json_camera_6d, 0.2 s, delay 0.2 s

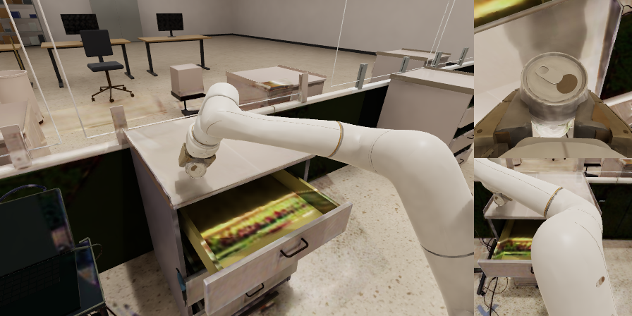R -132 11 783, -36 49 79, -92 -3 -40, 56. Camera 1244, 0 -86 -50
{"arm": {"position": [-0.132, 0.011, 0.783], "rotation": [0.171, 0.869, -0.465, -0.916, -0.034, -0.401], "gripper": 0.056}}

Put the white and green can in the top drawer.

{"arm": {"position": [-0.081, 0.016, 0.765], "rotation": [0.163, 0.873, -0.460, -0.920, -0.034, -0.390], "gripper": 0.046}}
